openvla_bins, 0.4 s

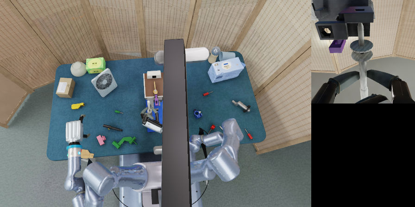R -33 20 1047, -6 -99 14, -100 5 -4, 8, tips 3 82 129, 5 116 135, -7 87 84, -25 86 81, -44 91 80. L -377 119 1074, 20 -13 97, -21 -97 -8, 93, tips -1 40 137, -2 150 145, 11 83 87, 29 84 82, 48 90 80. Camera 1253, -1 -37 -93

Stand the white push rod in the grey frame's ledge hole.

128 130 135 128 128 128 0 128 128 128 128 128 128 128 128 128 128 128 128 128 128 128 128 128 128 128 128 128 255 128 128 128 128 128 128 128 128 128 128 128 128 128 128 128
